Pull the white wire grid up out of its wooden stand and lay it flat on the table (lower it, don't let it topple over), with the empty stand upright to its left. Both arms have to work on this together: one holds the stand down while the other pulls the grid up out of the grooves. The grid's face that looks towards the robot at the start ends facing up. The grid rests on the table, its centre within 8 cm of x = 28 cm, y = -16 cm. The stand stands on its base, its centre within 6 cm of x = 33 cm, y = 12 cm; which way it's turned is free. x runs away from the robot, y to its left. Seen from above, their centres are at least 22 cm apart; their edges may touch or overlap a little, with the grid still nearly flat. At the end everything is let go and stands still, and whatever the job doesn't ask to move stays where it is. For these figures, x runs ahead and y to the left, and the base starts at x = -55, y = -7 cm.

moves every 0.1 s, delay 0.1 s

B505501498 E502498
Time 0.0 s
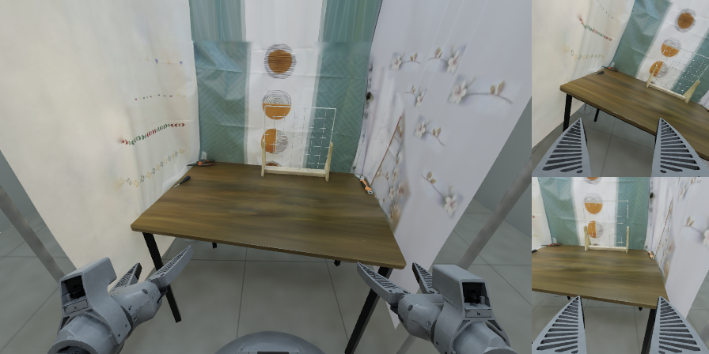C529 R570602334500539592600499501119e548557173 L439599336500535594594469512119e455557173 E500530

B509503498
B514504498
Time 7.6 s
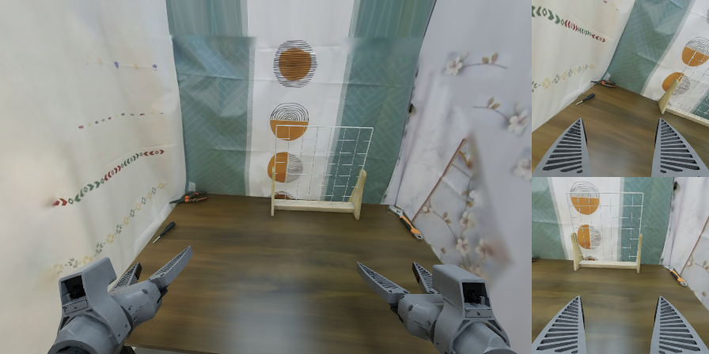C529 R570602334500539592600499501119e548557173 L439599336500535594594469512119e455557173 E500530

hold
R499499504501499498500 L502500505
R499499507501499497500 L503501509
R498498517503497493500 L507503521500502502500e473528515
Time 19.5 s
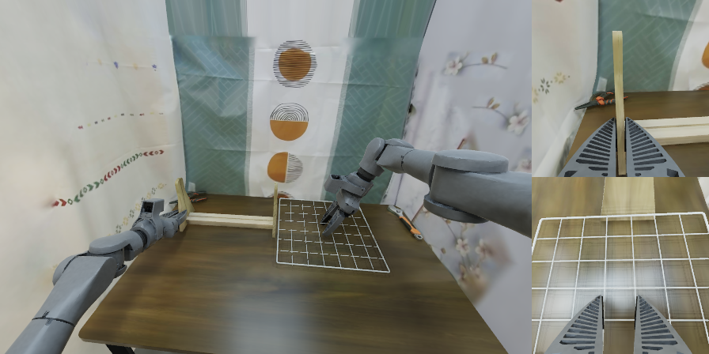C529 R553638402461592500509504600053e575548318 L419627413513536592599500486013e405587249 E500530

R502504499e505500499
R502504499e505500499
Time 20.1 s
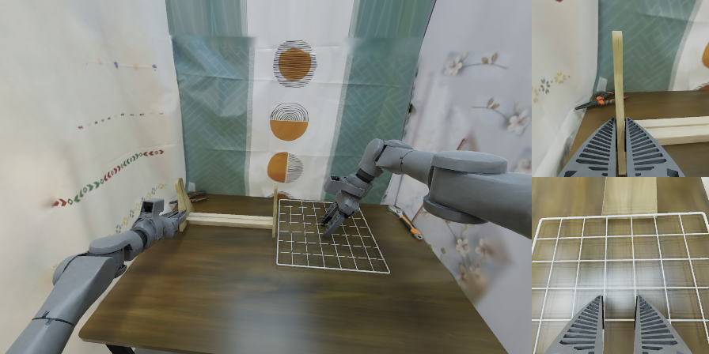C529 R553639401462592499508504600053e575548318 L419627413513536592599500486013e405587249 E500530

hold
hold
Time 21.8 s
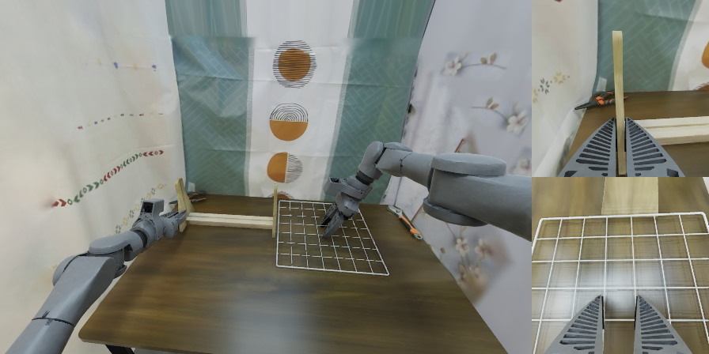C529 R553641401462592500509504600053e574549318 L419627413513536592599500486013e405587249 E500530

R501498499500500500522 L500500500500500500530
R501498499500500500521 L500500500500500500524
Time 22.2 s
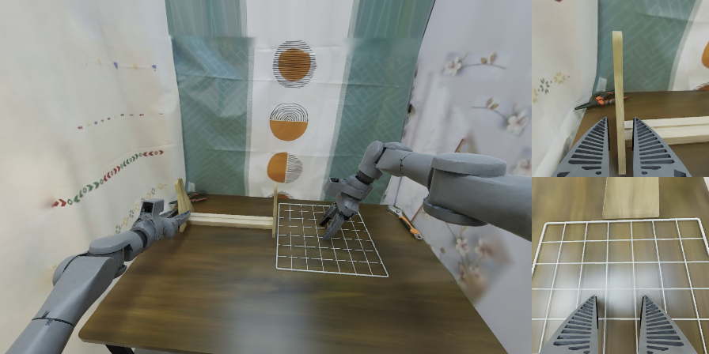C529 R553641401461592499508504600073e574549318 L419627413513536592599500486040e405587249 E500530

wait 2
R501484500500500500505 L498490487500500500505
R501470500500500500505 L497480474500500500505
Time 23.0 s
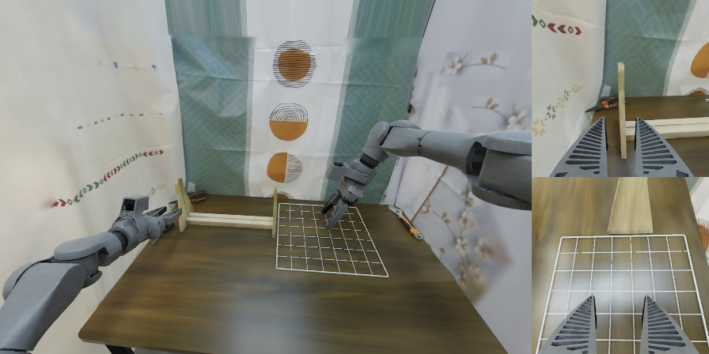C529 R553624401462592500508504600079e590539316 L416614399512535593599501487049e403585236 E500530

R500500498 L502503498
R499502497
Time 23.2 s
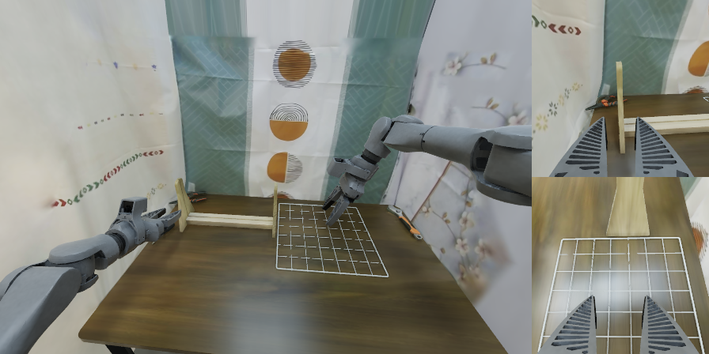C529 R554622402462592500508503600079e591538316 L417615397512536593599501487049e403584234 E500530

R499501498
R500501500
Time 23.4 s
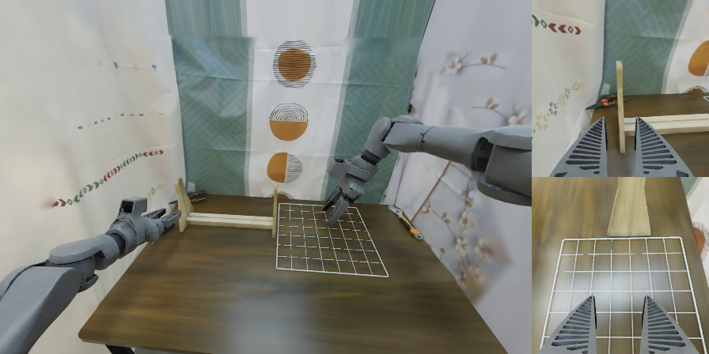C529 R553623401461592500508504600079e591538316 L417615397512536592599501487049e403584234 E500530

hold
hold
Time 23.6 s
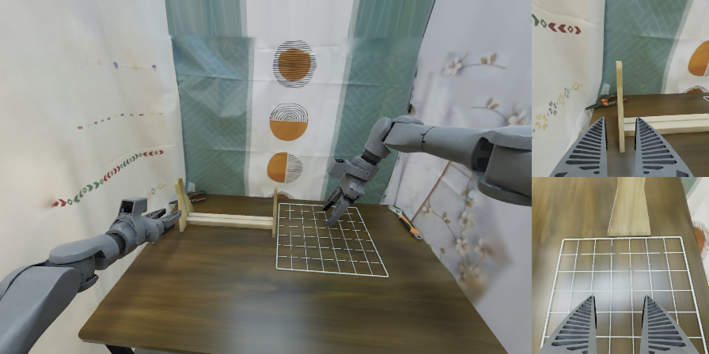C529 R554623401461592500509504600079e591538316 L417615397512536592599501487049e403584234 E500530

hold
hold
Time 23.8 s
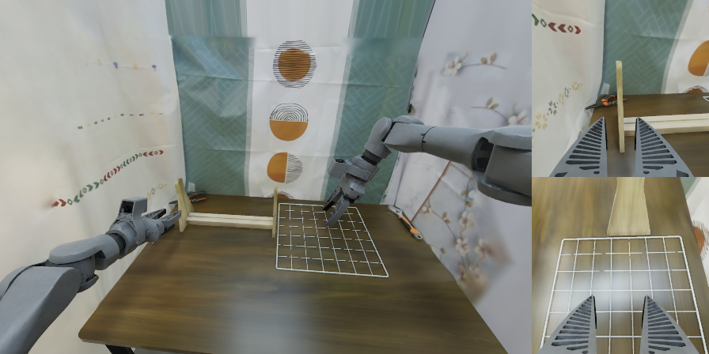C529 R554623401461592500509504600079e591538316 L417615397512536592599501487049e403584234 E500530

hold
hold
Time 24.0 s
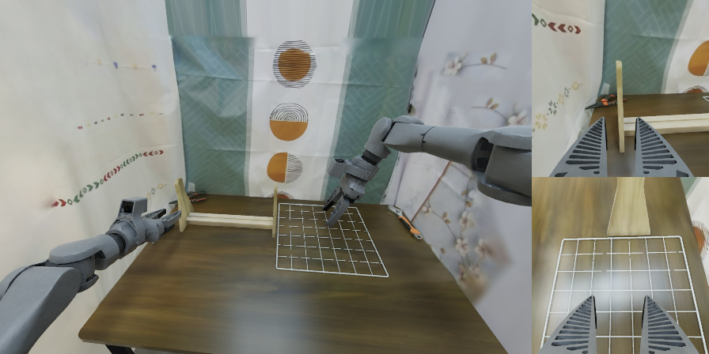C529 R554623401461592500509504600079e591538316 L417615397512536592599501487049e403584234 E500530

hold
hold
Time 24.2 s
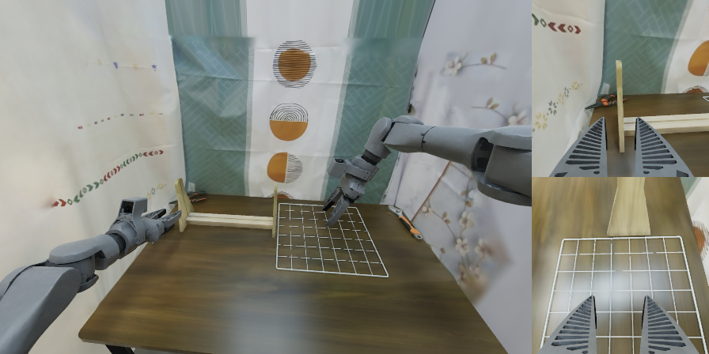C529 R554623401461592500509504600079e591538316 L417615397512536592599501487049e403584234 E500530

hold
hold
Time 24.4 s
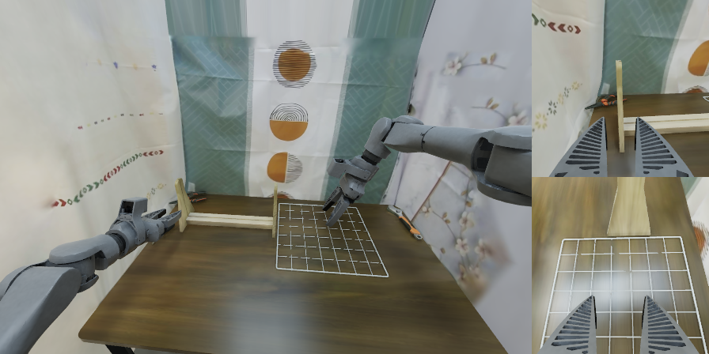C529 R554623401461592500509504600079e591538316 L417615397512536592599501487049e403584234 E500530

hold
hold
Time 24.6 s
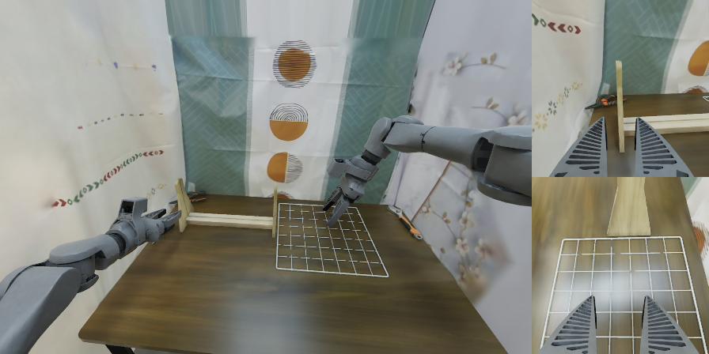C529 R553623401461592500509504600079e591538316 L417615397512536592599501487049e403584234 E500530

hold
hold
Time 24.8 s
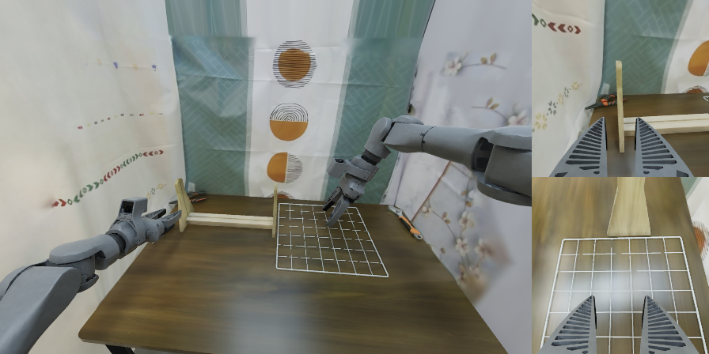C529 R553623401461592500508504600079e591538316 L417615397512536592599501487049e403584234 E500530

done
